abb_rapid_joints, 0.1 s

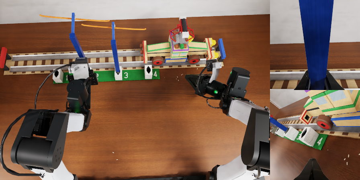R joints -14 101 40 21 -59 5, 394 -200 105, 60 73 -33, 44 -65 -62, 0. L joints -10 107 33 66 -12 1, 460 203 139, 99 3 -13, 3 -100 -2, 16. Camera 29 22 899, 37 -1 -93, -4 -100 0
T_ROB_R: MoveAbsJ [-14.2,100.8,40.0,21.3,-58.5,5.4], vmax, fine, tool0;
T_ROB_R: g_MoveTo 0.0;
T_ROB_L: MoveAbsJ [-10.2,107.1,33.3,66.4,-12.3,0.5], vmax, fine, tool0;
T_ROB_L: g_MoveTo 16.5;

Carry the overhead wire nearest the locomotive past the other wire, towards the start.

T_ROB_L: MoveAbsJ [-9.2,107.6,35.2,67.7,-11.6,0.0], vmax, fine, tool0;
T_ROB_L: g_MoveTo 0.0;
